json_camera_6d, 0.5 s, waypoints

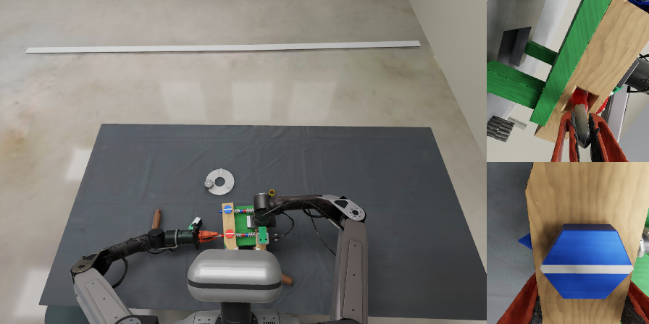R 70 255 1116, 2 50 86, -100 5 0, 46. L -111 295 1101, 100 -5 0, -4 -81 -59, 10. Camera 1212, -2 -50 -87
{"right": {"position": [0.070, 0.255, 1.116], "rotation": [0.043, 0.863, -0.503, -0.999, 0.047, -0.004], "gripper": 0.046}, "left": {"position": [-0.111, 0.295, 1.101], "rotation": [-0.031, -0.590, 0.807, -0.036, -0.806, -0.590], "gripper": 0.010}}

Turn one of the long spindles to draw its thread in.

{"right": {"position": [0.070, 0.255, 1.116], "rotation": [0.043, 0.863, -0.503, -0.999, 0.047, -0.005], "gripper": 0.000}, "left": {"position": [-0.103, 0.296, 1.102], "rotation": [-0.046, -0.990, 0.132, -0.001, -0.132, -0.991], "gripper": 0.000}}
